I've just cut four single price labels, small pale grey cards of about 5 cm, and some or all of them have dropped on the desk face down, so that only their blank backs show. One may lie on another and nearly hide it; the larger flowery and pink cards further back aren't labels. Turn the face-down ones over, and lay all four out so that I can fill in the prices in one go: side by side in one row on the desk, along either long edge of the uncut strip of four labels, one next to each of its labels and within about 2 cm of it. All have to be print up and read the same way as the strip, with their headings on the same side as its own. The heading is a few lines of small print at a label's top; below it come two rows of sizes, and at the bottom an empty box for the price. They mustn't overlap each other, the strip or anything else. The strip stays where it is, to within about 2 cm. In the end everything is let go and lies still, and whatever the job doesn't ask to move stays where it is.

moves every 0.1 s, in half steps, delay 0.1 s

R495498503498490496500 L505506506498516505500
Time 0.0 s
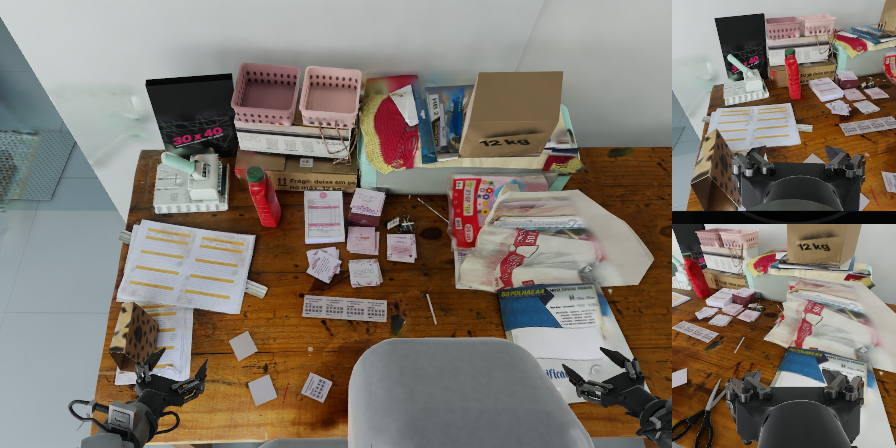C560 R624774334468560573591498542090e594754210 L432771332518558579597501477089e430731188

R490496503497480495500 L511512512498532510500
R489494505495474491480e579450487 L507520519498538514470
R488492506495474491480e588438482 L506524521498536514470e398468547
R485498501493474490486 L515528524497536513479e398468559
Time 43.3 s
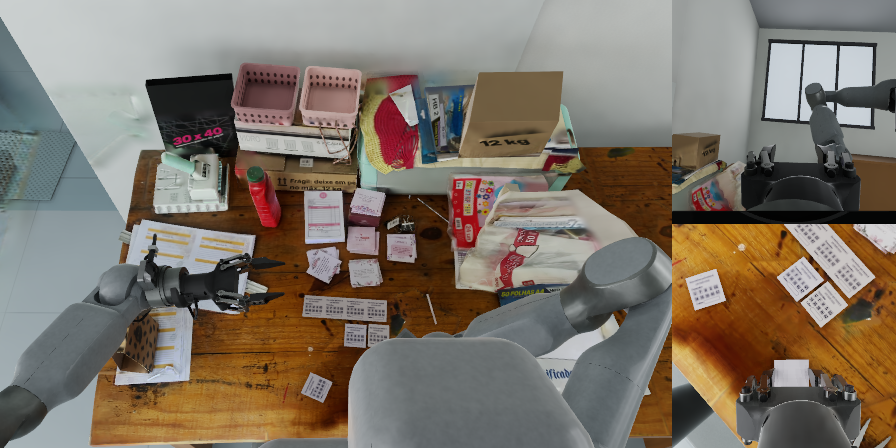C560 R537820330487599510563500577050e614681330 L480727351599484506504490401061e377706272

R492466506504496534490 L502514495488502504500
R503462505504500538490 L503522489487502505508
R503458505504502538490 L505526488487502505508
R491446509502500539490 L506530486487502505506
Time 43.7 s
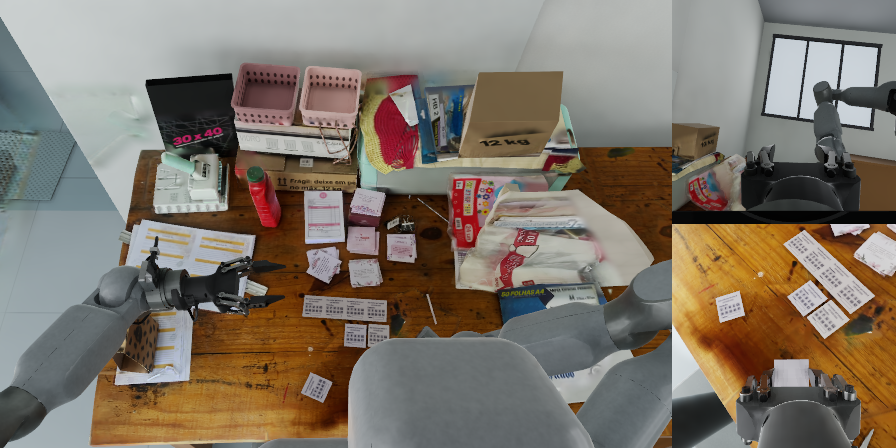C560 R534812330464593511558513580050e627677319 L480729350599487506504483401066e377706272

R487438514502500539490 L507534483487502505500
R478432523504500538504 L509540482487502505500
R478434523505502536490 L509542482487502505500
R485454519505502522493e531510451 L506530486491502505500
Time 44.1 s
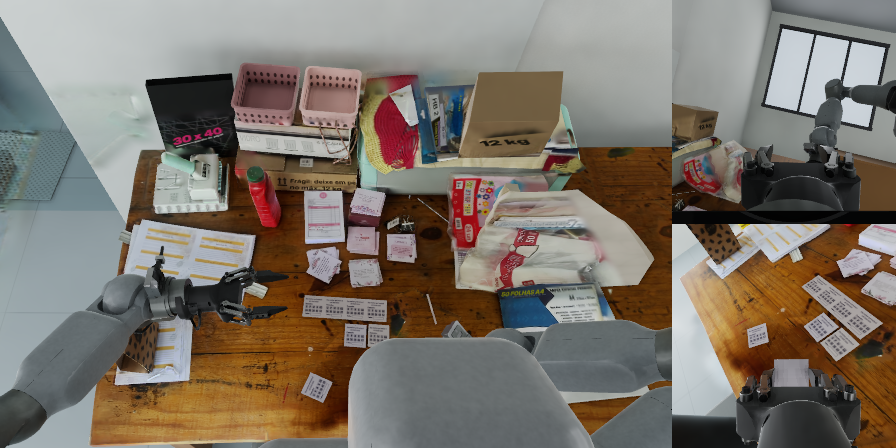C560 R529799331439579511550528582050e639676304 L481735347599491506503475403069e377706271

R483456515503500523493e524514459 L510534484491502505500
R467442515503498532493 L512542480488502504500
R480460517503500523490 L511536481490502503500
R479462515503500523490 L511536481492500502500
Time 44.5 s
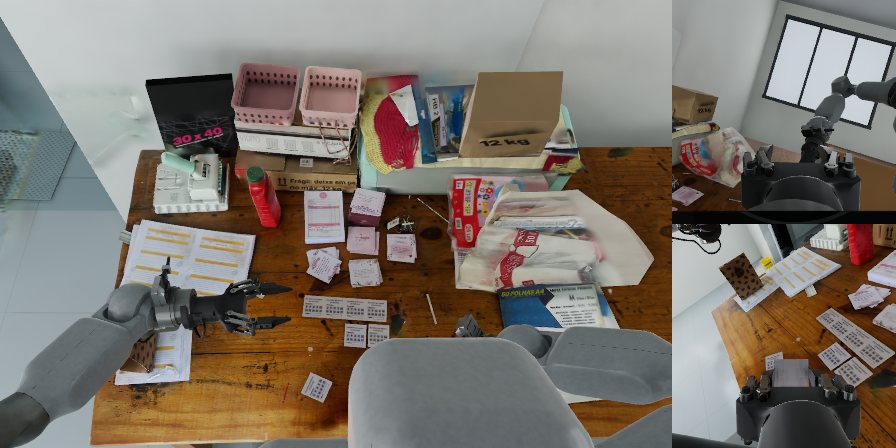C560 R524789333425565512543535583050e644678296 L483742344600494506503469405069e377707271

R466448513503498532490 L512542480490500503500
R477462512501498524490 L512536480490502503500
R477464512501498524490 L513534482490502503500
R464448514502498530490 L514542479488502504500
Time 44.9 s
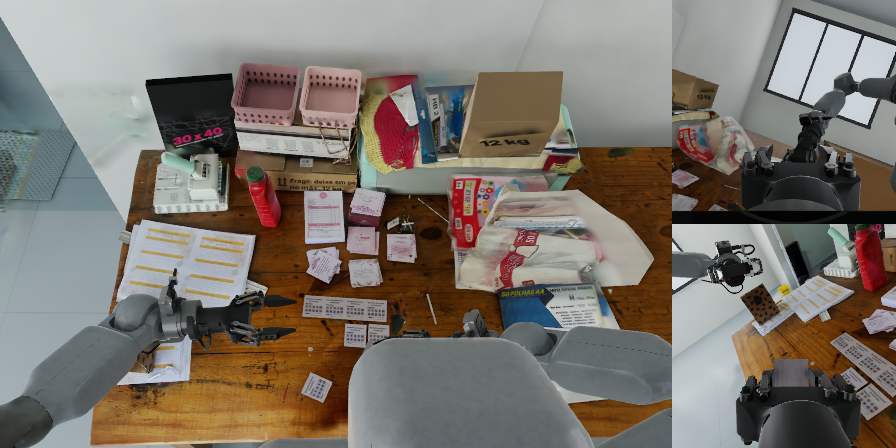C560 R518779335414549511535541584050e645680295 L485748341600496506504463407069e377708271

R473464509502498521490 L512536480490502503500e504518495
R471464508503496523490 L513530482492502502500e504518495
R462452508502496530490 L515530486490502503500
R471468508502498521490 L513526486490502503500
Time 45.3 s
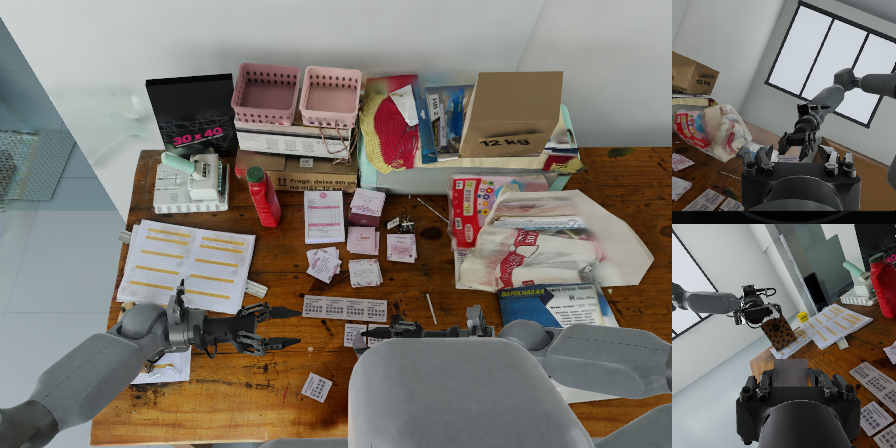C560 R512769337405531510524546586050e644683298 L487755338600499505504457410069e378710271

R473472505502498521490 L512520487492500502500
R473466505502496526490 L512518487493500504500
R474474502500496522490 L513516486490502503500
R483488502500498513490 L509510491494502501500
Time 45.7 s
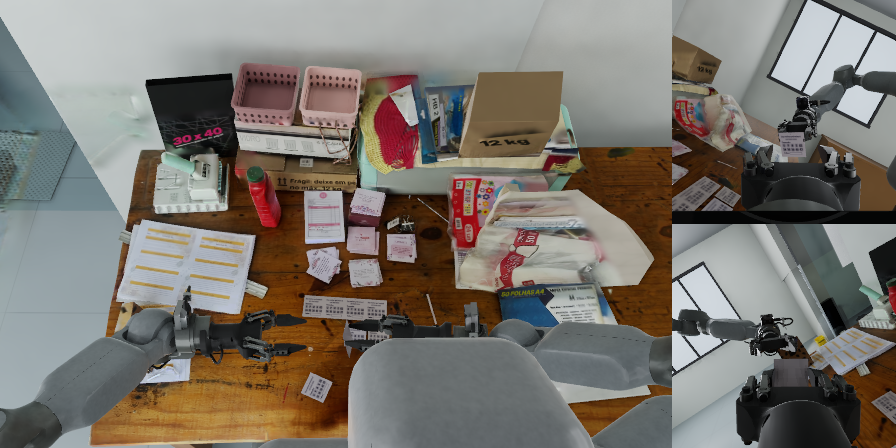C560 R507761338401514509514548587050e641687303 L489758336600501504504452412069e378711271

R485488501501498515490 L510506493
R486484503501498520490e491538509 L511504495496500502500
R487488500500498518504e492542506 L512504492
R490492503501498515490 L510504493
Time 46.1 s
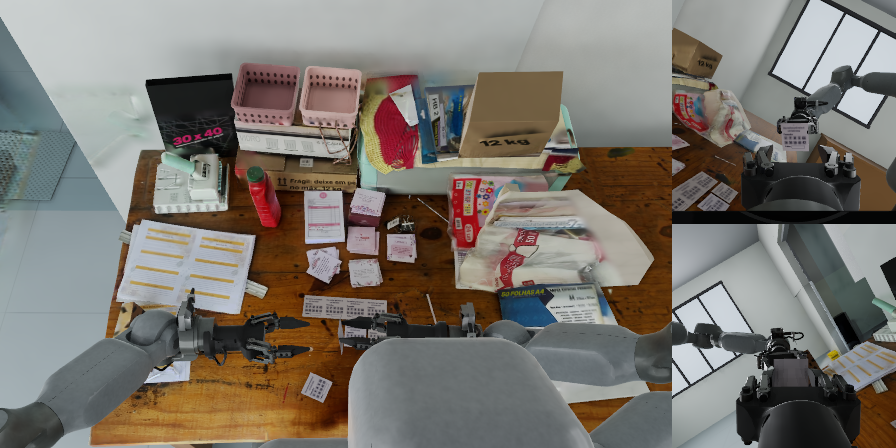C560 R504758339400502507507548587050e639692306 L491759335600502504505450414069e378712271

R492496502501498511493 L506504495
R492496502501500511493 L506500495
R491492500502500513493e498534496 L507498496
R491494500500498513490e496540493 L507498496
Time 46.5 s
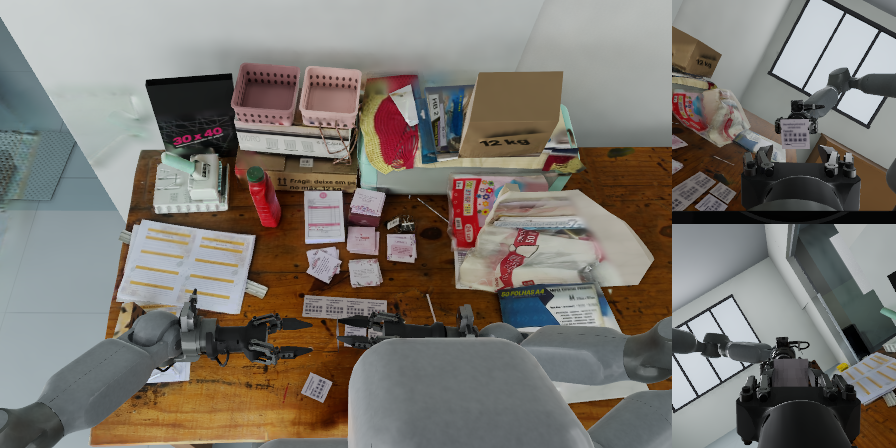C560 R502756339400493506502548588050e637697307 L492759335600502504505450414069e378712271

R495494503500498513490 L505498497
R497498504500500509490 L504498498
R496500502
Re503510492
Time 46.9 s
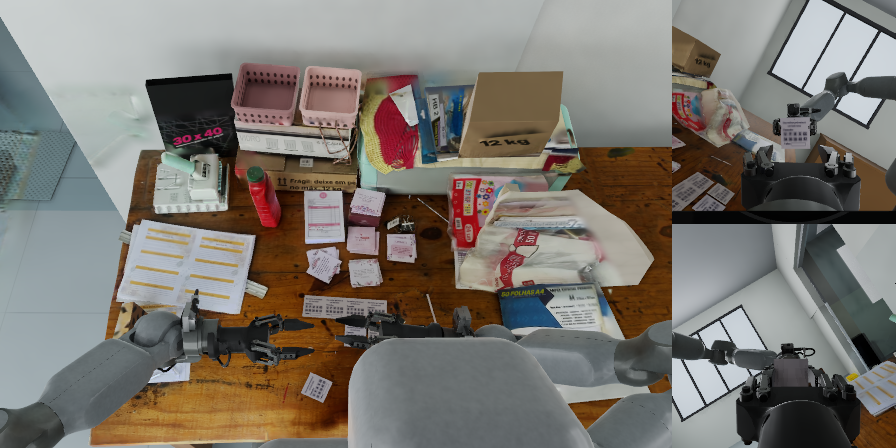C560 R502755339401485505498548588050e636702307 L493758335600502504504450414069e378712271

Re503508492
hold
hold
hold
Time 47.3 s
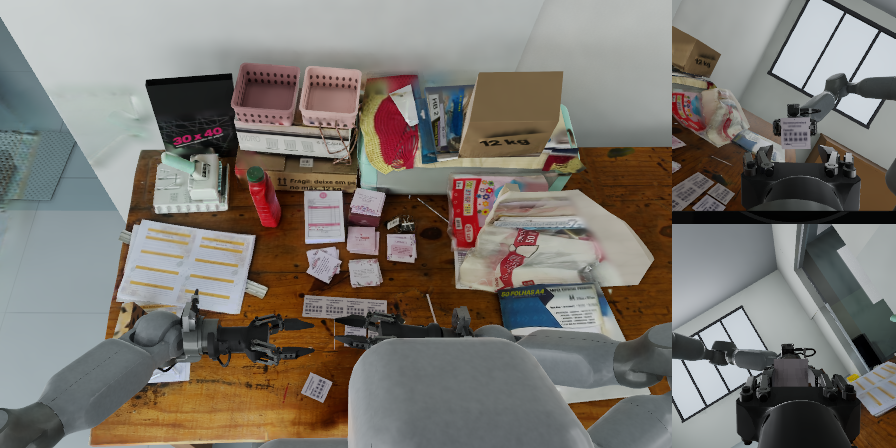C560 R501755339401485505497547588050e636703306 L493758335600502504504450414069e378712271

hold
hold
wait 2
L522500500498500501500
L545502500
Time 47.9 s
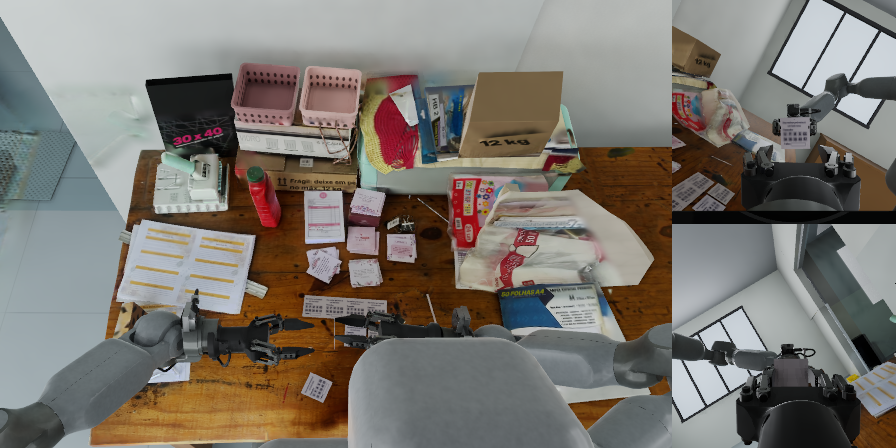C560 R501755339401485505497547588050e637704306 L493759335600503504505449414069e378712272

L549498495497502499500
Re508512485 L538498496
Re509514482 L527498500
L521498498
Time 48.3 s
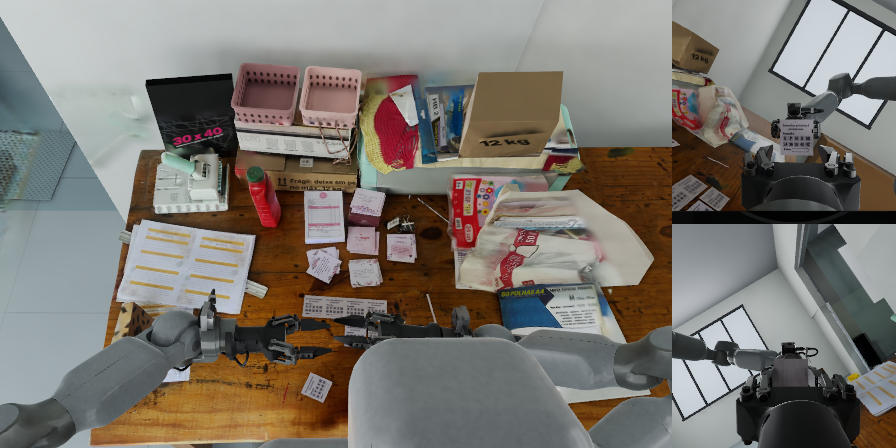C560 R501755339401485505497547588050e637704305 L502759335600503504505448415069e380715274

R499500498500500500504 L513500498499500498472
R499500498500500500490 L504500498499500498472
R500498500500500500493 L500500500500500500481
R500498500500500500493 L499500498500500500493
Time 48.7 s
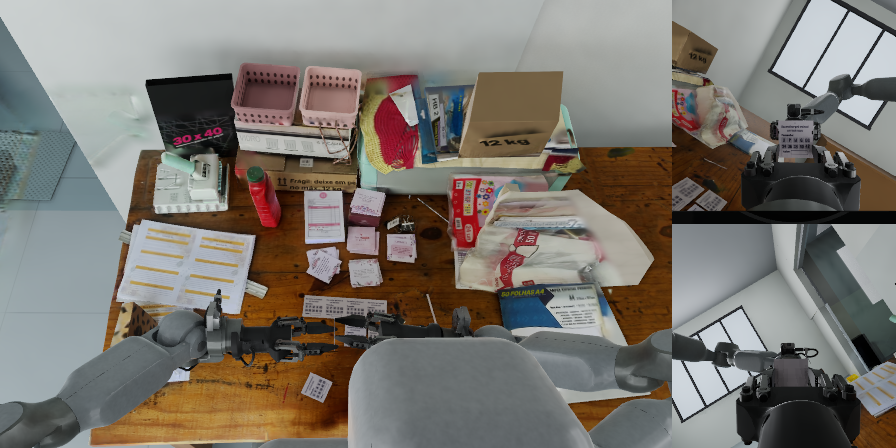C560 R501755339401485505498547588050e637705304 L504759335600503504505448415050e380716275

R500500500500500500493 L499500498500500500493
L499500498500500500493
R500500500500500500514
R500500500500500500513
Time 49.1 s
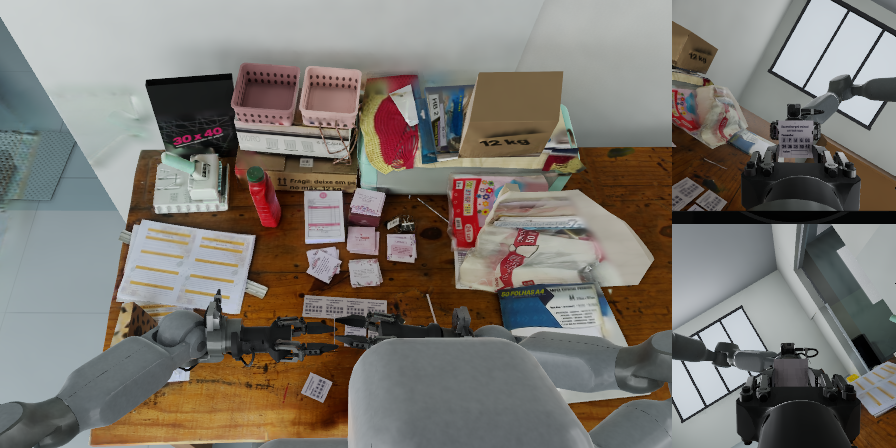C560 R501755339401485505498547588051e638705304 L504759335600503504505448415050e380716275

R500500500500500500510
hold
hold
hold
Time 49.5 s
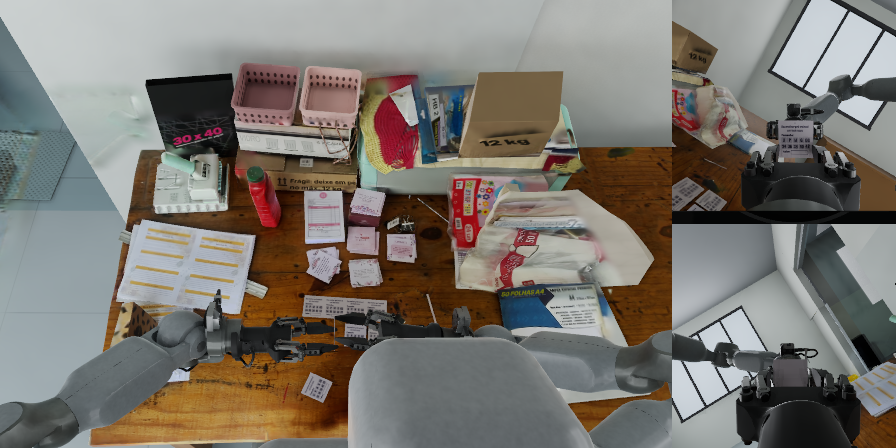C560 R501755339401485506498547588062e638705304 L504759335600503504505448415050e380715274

hold
R513500500 L487500500
R527500500 L472500498
R536506504502500486500 L463506503491492513490
R539514505504500469500e539456449 L462510506484486526490
R531520500507502465500e536458448 L463516510484484531490
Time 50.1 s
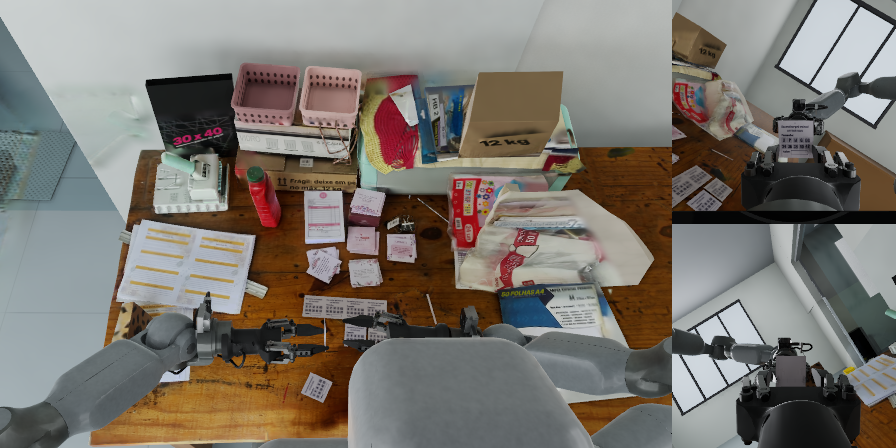C560 R506757338400493504500548588062e641702300 L498760335599510507512445418050e378711271

R526532494508504467500 L464528518484484531490
R508550480505500470500 L471542526485486528490
R497556477502500474500 L477550534488488524490
R491550478503500480500 L482544531490490521490e503516501
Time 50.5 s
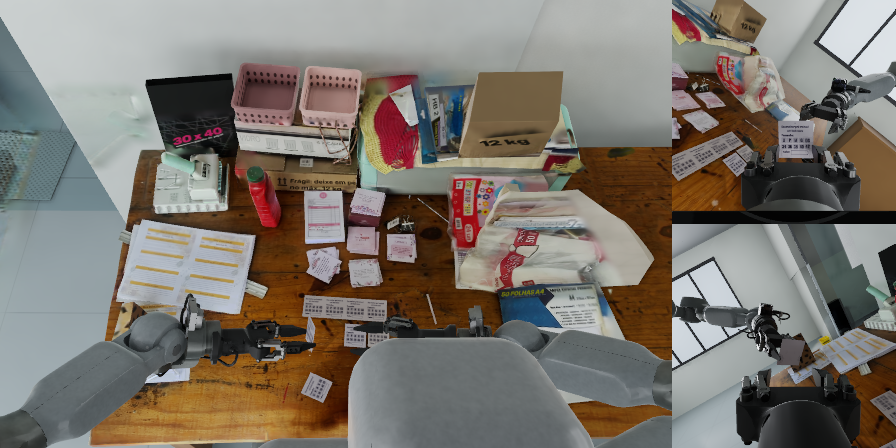C560 R509767336402517506512543590062e645697294 L492768339593532515533440427050e376705267

R485550476503498480500 L486550534490488521490e506522504
R480558474502498477500 L490558537489486522490
R478548475503498479500 L493552530489490519490
R477548473502498477500 L494550532489488522490
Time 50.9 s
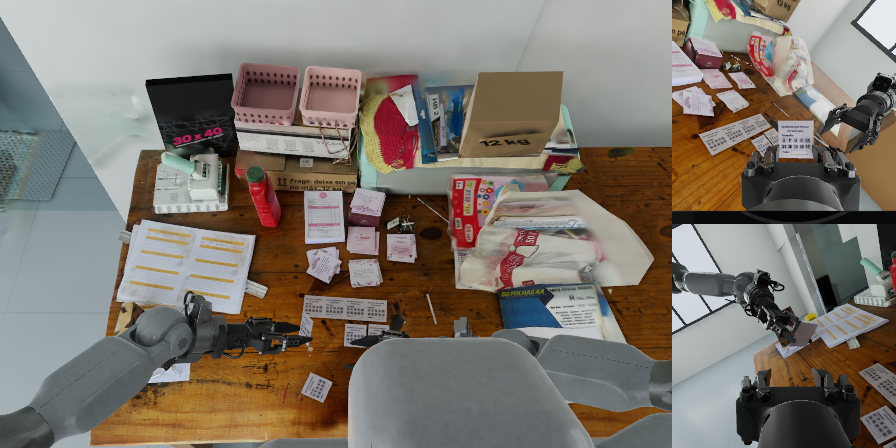C560 R507779332406533507520538590062e644697296 L489780345586548519548441435050e377708269

R477556473503498471500 L492560538485484528490
R480534479503496483500 L498538523491490518490
R479530481502496481500 L501534520491490518490
R484548486504500469500 L497550524485486528490
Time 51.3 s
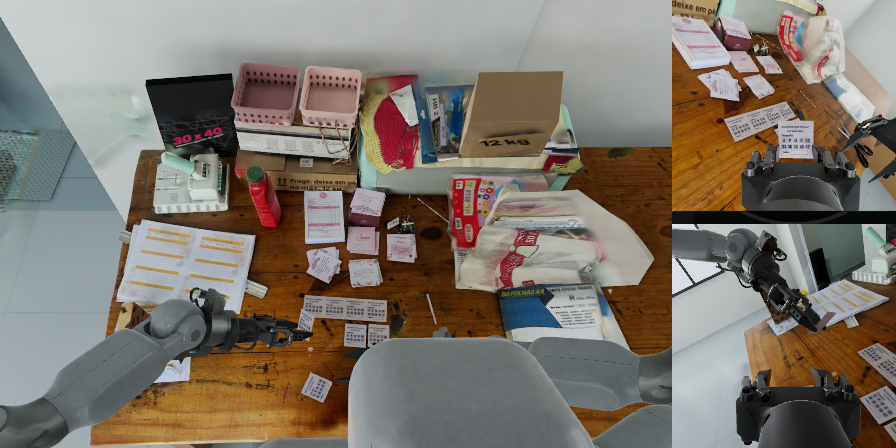C560 R504789329413548507526533591062e641698301 L488791350575563522563445445050e379713273

R475542477506496468500 L506546524484486531490
R477536476504494469500 L503540523484484531490
R479532481504496469500 L505534518484484531490e520494570
R479528486504498469500 L504534512484486531490
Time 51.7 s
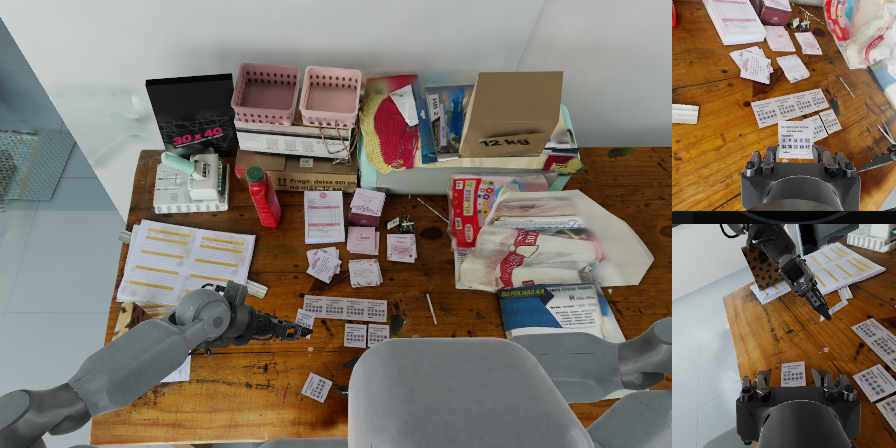C560 R503800326428569509533523592062e635699309 L488802355555581520580455461050e383718281

R479524486504496469500 L501530511484488531490
R480522488504494469500 L500530509482486531490e538494579
R479518490504496469500 L497526513483486533490
R480516492504496469500 L499524512485486532490
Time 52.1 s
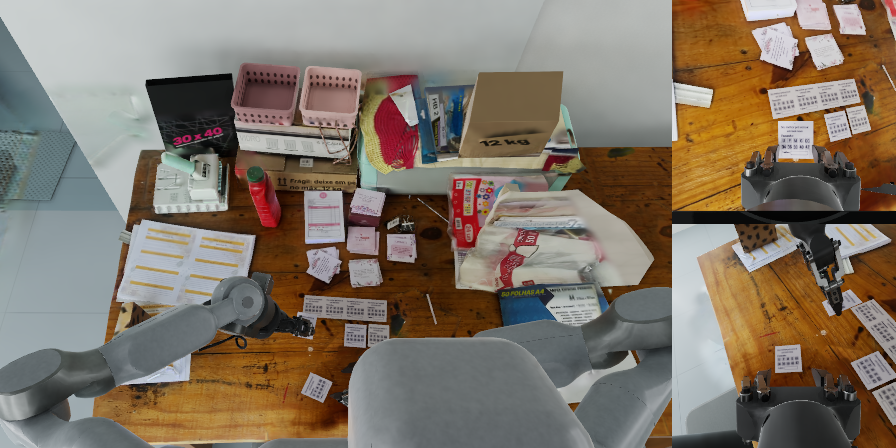C560 R502807325448585511538512592062e624701321 L488809357533593513592471476050e390716297

R480506492503496483500 L501512511493492517490
R484506495503496483500e424476554 L501510506491490518490e533478555
R496516497503498476500e406464562 L494514505486486525490e544472569
R488506504506494481500 L500508509492494520490
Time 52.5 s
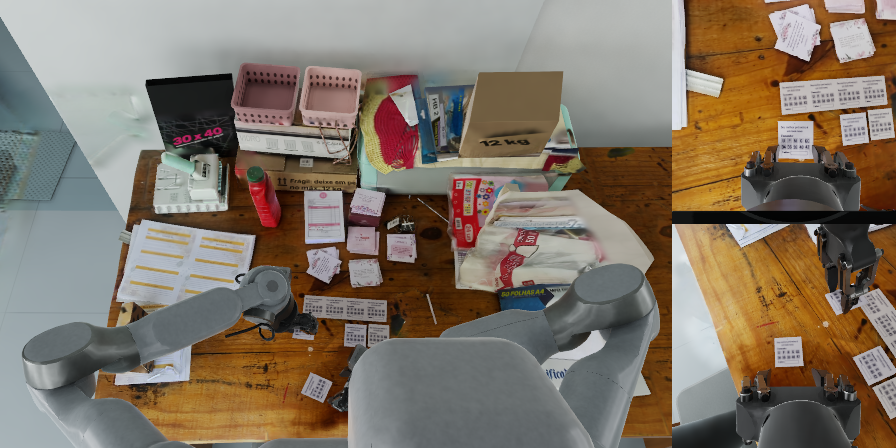C560 R501810323463592512539504592062e611700331 L488813357516598507598485486050e397716308

R489506501503496492500 L494510510494492519490
R496508500e464476518 L493510504489488522490
R498510501e464470518 L503508505490490521490e552480554
R502510504 L498508510495494512490e533474539
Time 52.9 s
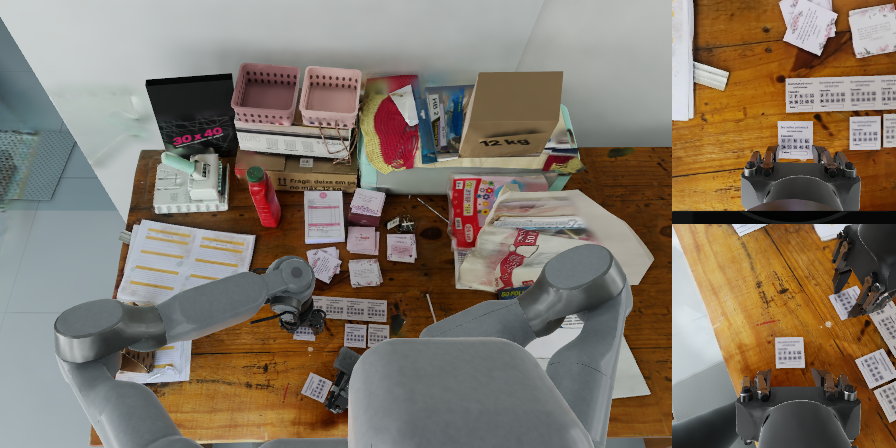C560 R499812323468594512538501593062e601696337 L488816357502600500600498494050e406715317

R502510504 L496508509
R499510503e478486509 L495508507
R498506501e479486508 L501504502
Le503492505
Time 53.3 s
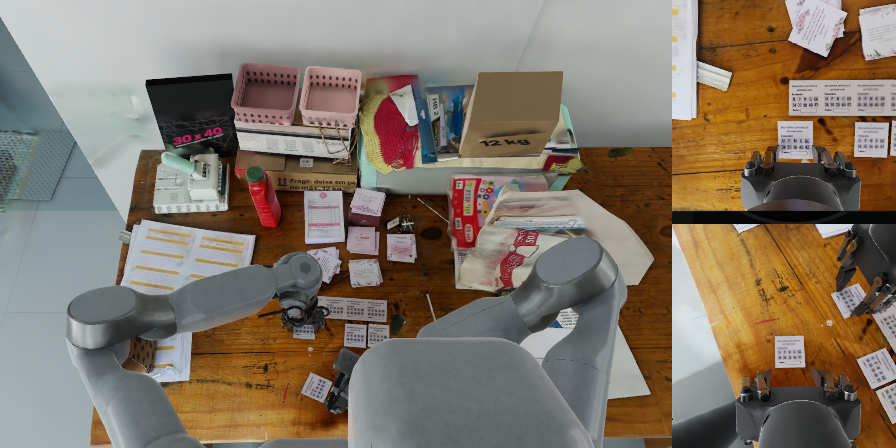C560 R499813323468594512538501593062e598694338 L487817358498600498600502496050e409712321

Le503490505
L502498504
L502496504
L502498504
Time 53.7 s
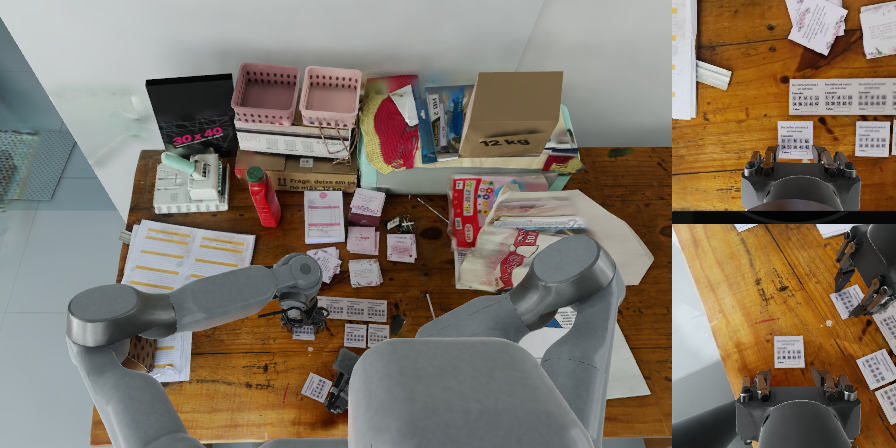C560 R500813323468594512537500593062e597693339 L487818358498600498600502495050e410711322

L502498504
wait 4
R485516505 L503502496
R469532509 L504506494
R462534508 L504508491
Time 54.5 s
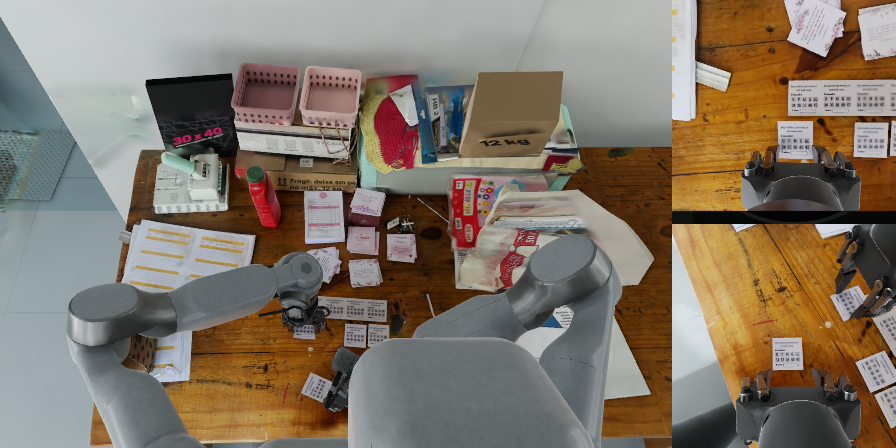C560 R498815325469594513538500593062e595694339 L488817359498600498600502495050e410711322

R462528504e454520510 L505512488
R474522502e465516507 L504512491e506492508
R487522500 L502512495e506490508
R496514497 L498508501
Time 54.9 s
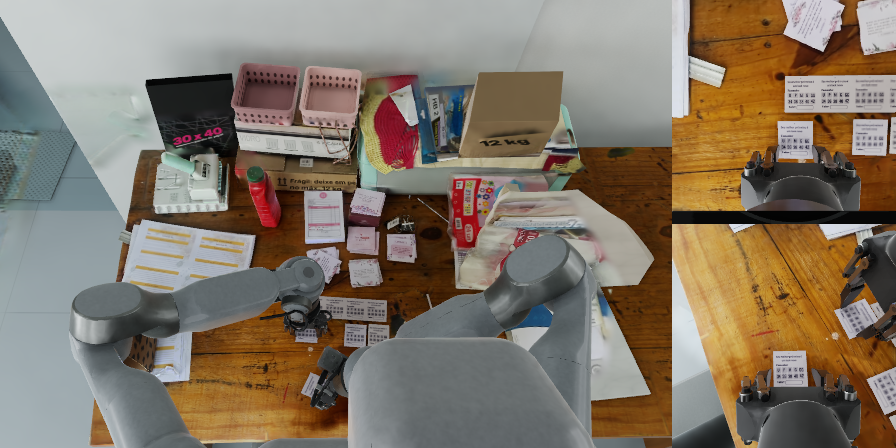C560 R492820326468594513537500593062e588697341 L489819357499600498600501495050e411711323

R498506496 L498508501
R498502496502500499481 L500506500501500502514
R499502498502500499481 L499504498501500502506
R501502497499498498486 L496502497
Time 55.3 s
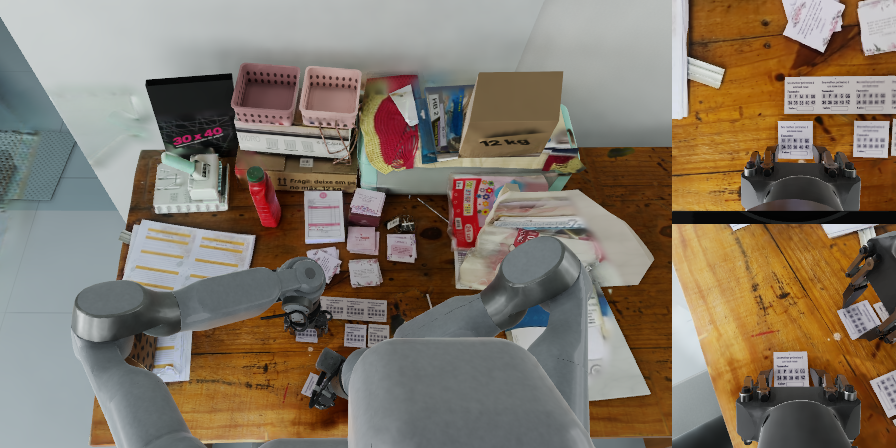C560 R491821326468594513537500593053e587698341 L489820357498600498600502495054e411711323

R504504500499500498494 L496502497
R504504500499500498494 L496502497
R504504500500500500494 L496502497
R504504500500500500504
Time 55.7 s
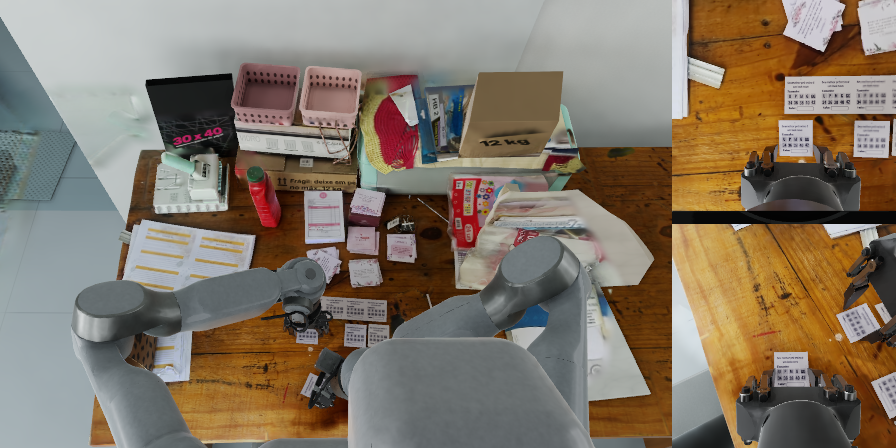C560 R491821326468594513537500593049e587698341 L489820357498600499600502495055e411711323

R504490500 L499490498
R504476500 L500478500
R500460504500516500500 L496474502
R498452510500532500500 L495474503
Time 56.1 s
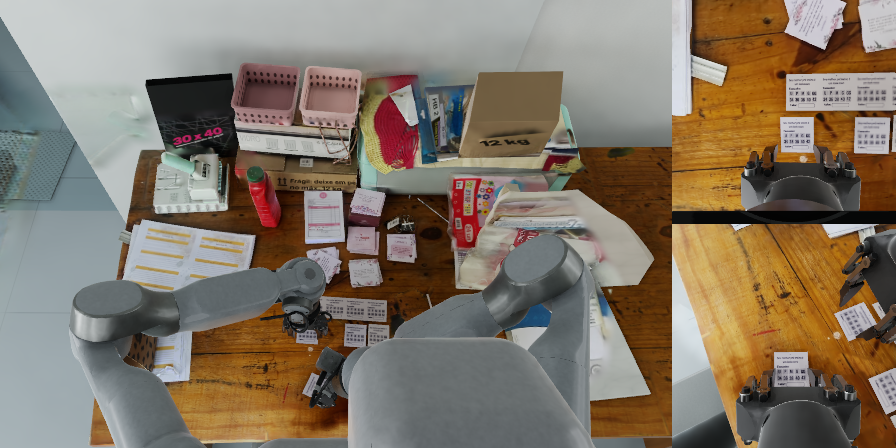C560 R492819326470594513539500592049e588697341 L488818356497600498600503495055e410710323

R497444520501536502500 L486478498
R500440531501534502500 L482478496
R498456528501522502490e521500494 L485484497
R501466542502522504490e523502493 L484484495e483476493
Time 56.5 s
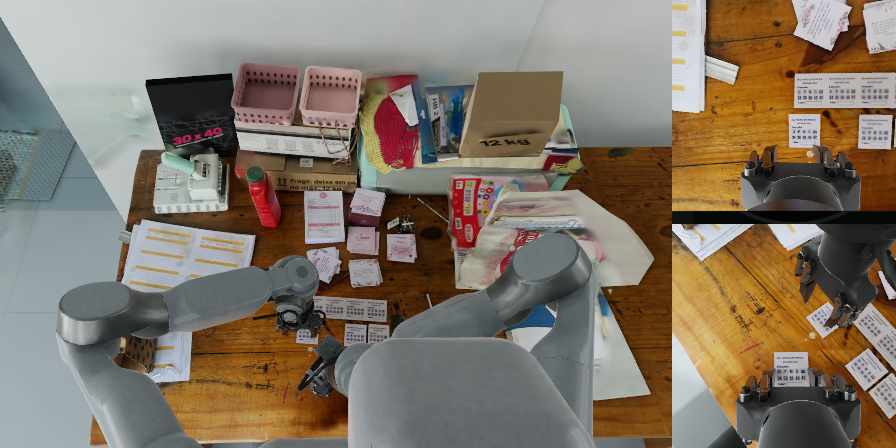C560 R493809331475594521560499580049e590696341 L485815356497600498600503495055e407707321

R509474554499528503504 L476480492e477474489
R509476558501526502500 L474482493
R507482566501528502500 L467480488
R510492569501536502490 L455476482
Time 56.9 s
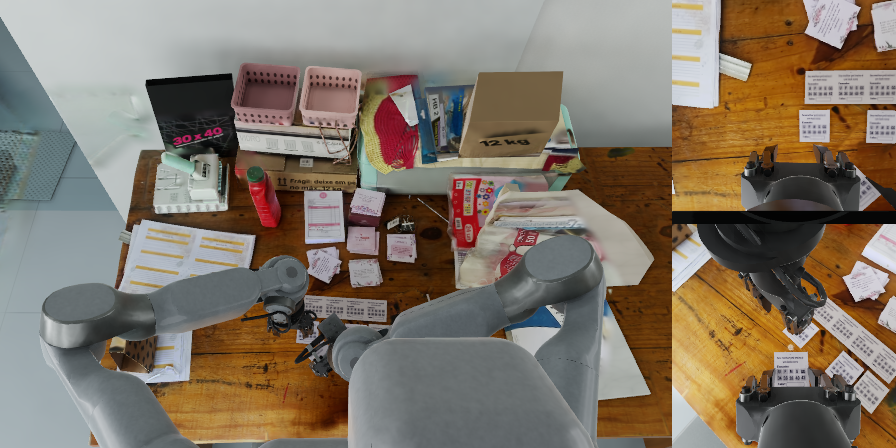C560 R495805341478594524573500568050e592696340 L480812354497600499600503495055e402704318

R511502571503540501504 L443472482
R509514556500540500500 L444472479
R503522541498538501490 L444472479
R501524533501538502490 L446472478
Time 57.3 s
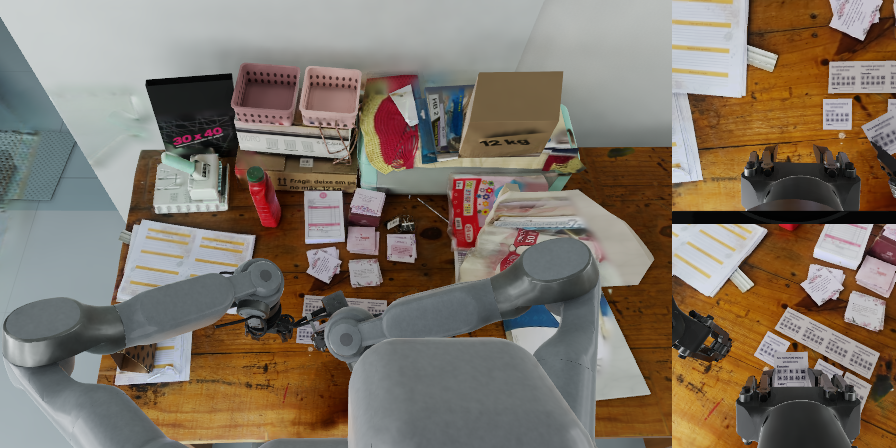C560 R498806354486594530590499544050e591699340 L468807350497600498600503495055e393699310

R500528522500536500504 L450472481
R497526513498532501500 L453474483
R495518507498522501500 L469482489e480472474
R496516502500522500490 L478484491e486470480
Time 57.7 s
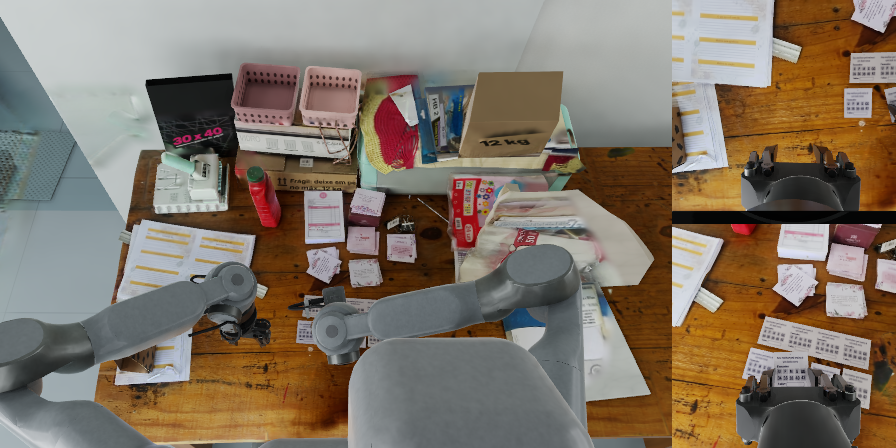C560 R499811360494594533598499521050e587705340 L457802346497600498600503495055e386695301

R497514504501526502490 L477482494
R495516498498522501504 L477484494
R496510500498512501500 L489490497
R494508501501510502500 L494490496
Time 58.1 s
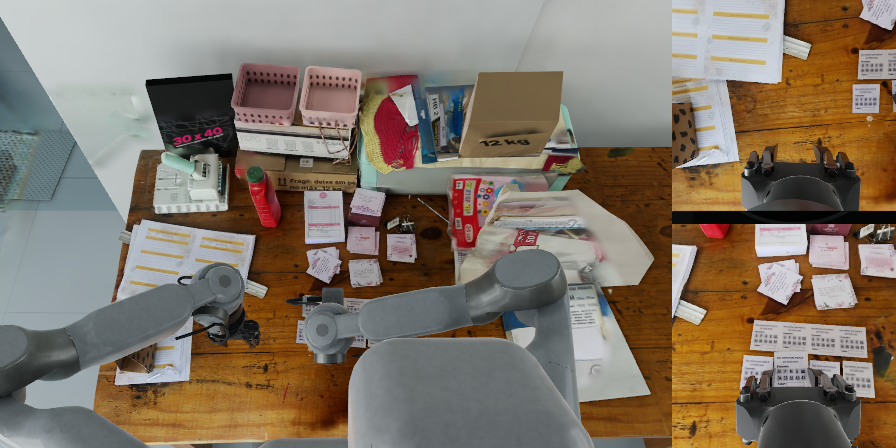C560 R499813361499594534600499506049e583709340 L453800344497600498600503495055e383691297

R496508500501510502490e486498503 L493488499e496476497
R496508497500508500490e484496504 L492490497e496474497
R499506503500506500504 L493490499
R497504504 L497494499
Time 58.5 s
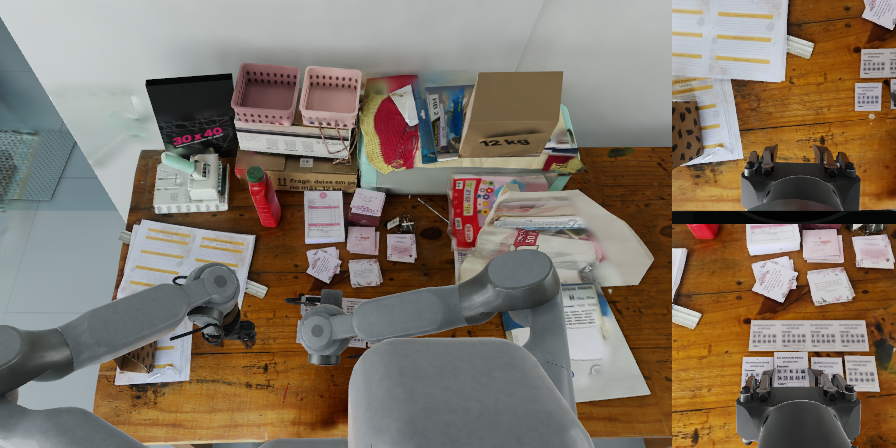C560 R499815361501594534600500499049e581709340 L451798344497600499600503495055e383688296

R498506501 L498492501
R497508499500502500490 L499490498
R497508499 L497488499e500474500
R497506499500500500504 L498490501e503472505
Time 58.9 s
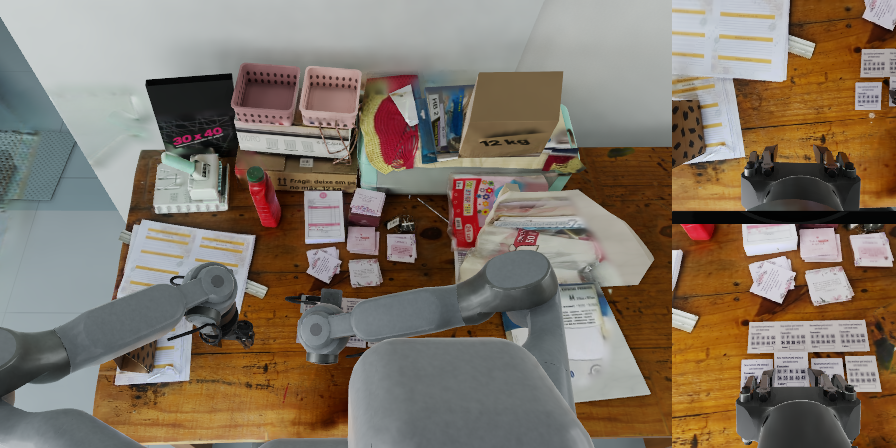C560 R499816361501594534600500497049e580710340 L450797343497600498600502495055e382687295

R499504498e495492503 L501494502
Re496492502 L503498501
R499498503500500500490 L504498500
R496498502 L504498503
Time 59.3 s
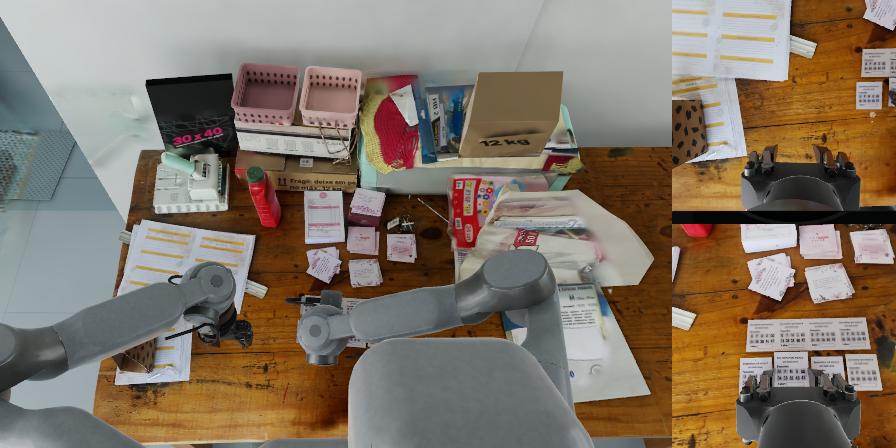C560 R499817361502594533600499497049e580709340 L450796343497600499600503495055e382685296

R496496502501498502504 L504498503
hold
R500500500500500500490
hold
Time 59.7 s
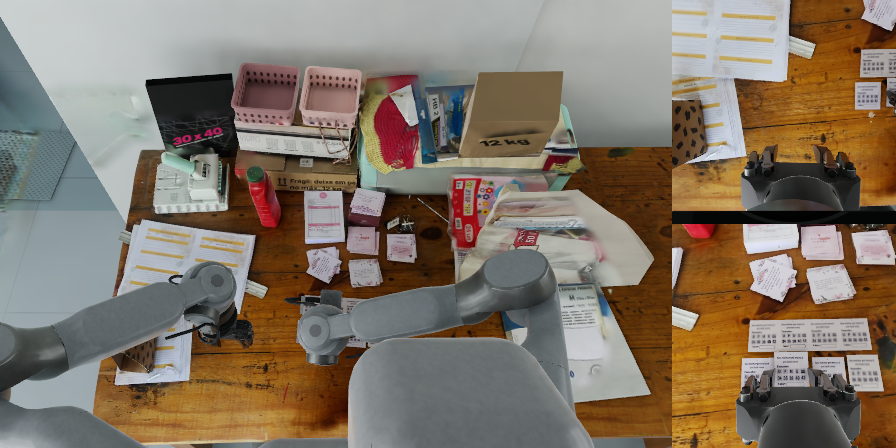C560 R498817361501594533600500497049e580709340 L450796343497600499600502495055e382684296

R500500500500500500504
hold
hold
R502504495500500500490
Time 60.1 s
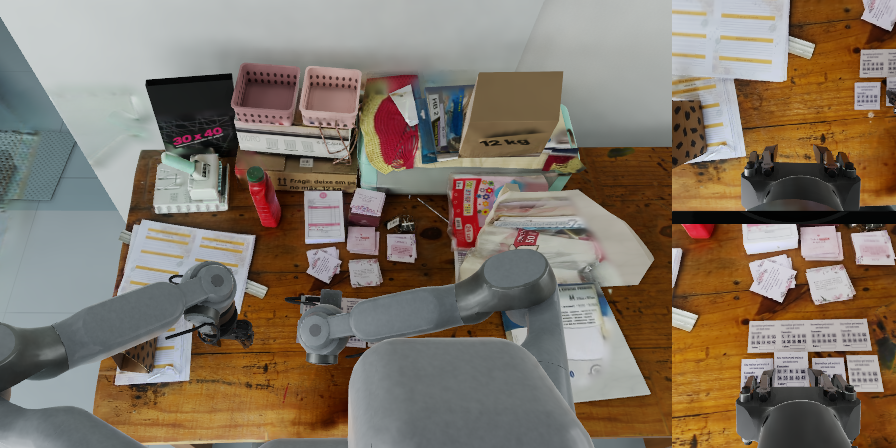C560 R498817361501594534600500497049e580709340 L450796343498600499600502495055e382684296

R502508490
R504512487500500500504
R503514485
R503512492 Le504478507
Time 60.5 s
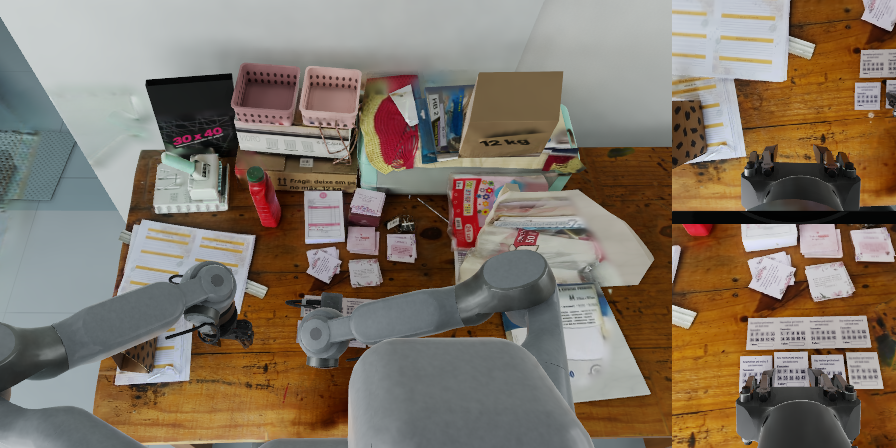C560 R499818360501594534600500497049e580710340 L450796343498600499600502495055e382684296

R501510497500500500490 Le505474511
R503508501 L496500500
R503508501500500500504
R501506502500500500514
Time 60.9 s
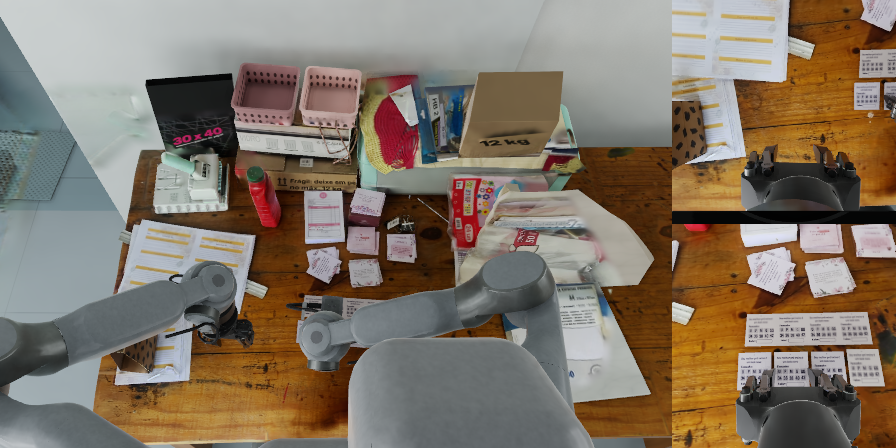C560 R499820359501594534600500497049e580711340 L450796343498600499600502495055e383682297

R501504502500500500505 Le503484505
Le503484505
hold
hold
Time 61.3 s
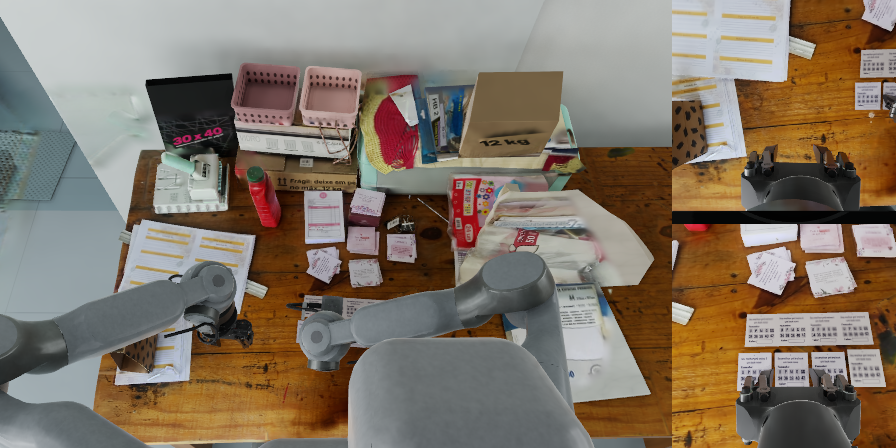C560 R499820359501594534600500497055e580711340 L450796343497600499600502495055e383680297

hold
hold
R502490499
R502478499
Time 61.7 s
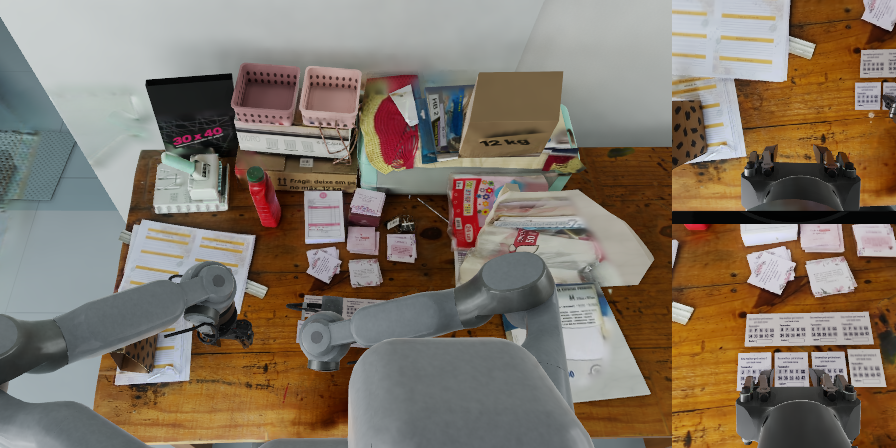C560 R499820359501594534600500497055e580711340 L450796343498600499600502495055e384680298

R498464496
R495458496
R495452478500500500514 Le507476510
R495450469500500500514 Le508472512
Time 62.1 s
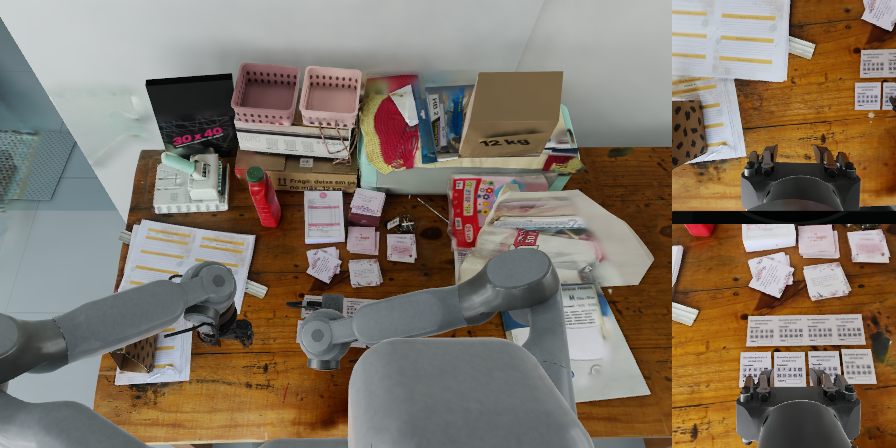C560 R500814357502594533600499497056e581708340 L450796343498600499600502495055e384680298

R493462472501500502510
R494468479e493470508
R496470479e491468509
R495470485 Le510474511
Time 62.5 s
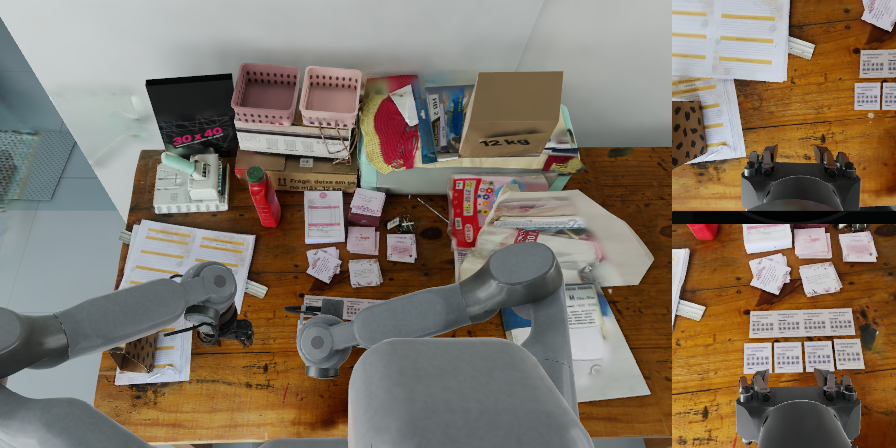C560 R499807352502594533600500496068e580704341 L450796343498600499600502495055e385677299

R497478486 Le511470512
R495482487
R495486491
R495488496
